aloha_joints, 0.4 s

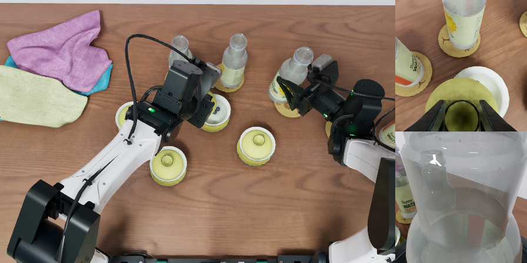R joints -7 100 39 46 -47 -8, 434 -185 169, 75 63 -18, 64 -77 -4, 61. L joints -30 94 64 -16 4 4, 385 22 149, 56 -39 -73, -57 -82 0, 27. Camera 23 45 913, 34 -2 -94, 0 -100 2
[-0.523, 1.649, 1.119, -0.288, 0.066, 0.063, 0.30, -0.121, 1.743, 0.688, 0.800, -0.817, -0.135, 0.67]

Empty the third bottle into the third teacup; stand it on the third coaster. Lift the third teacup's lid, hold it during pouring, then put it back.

[-0.567, 1.663, 1.102, -0.280, 0.029, 0.014, 0.17, -0.202, 1.874, 0.680, 0.917, -0.894, -0.216, 0.54]
